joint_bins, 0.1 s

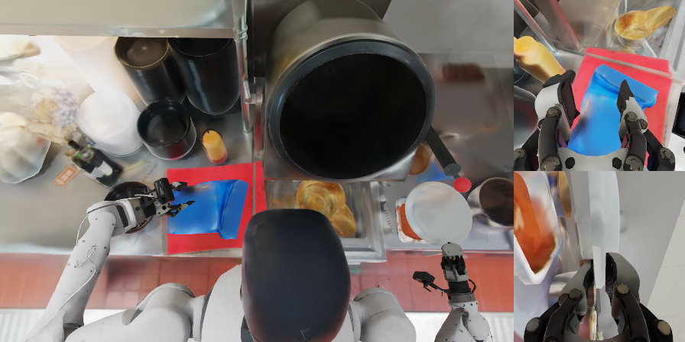R joints -135 -61 139 -82 -116 25 -61, 212 -586 159, 99 14 6, -6 -2 100, 13. L joints 139 -23 -137 -120 40 -50 0, 338 266 265, 45 -81 -38, -89 -41 -18, 46. Camera 74 49 1256, 33 0 -94, 2 -100 1

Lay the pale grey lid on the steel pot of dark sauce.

129 130 129 134 130 128 127 0 132 128 124 130 117 125 119 98
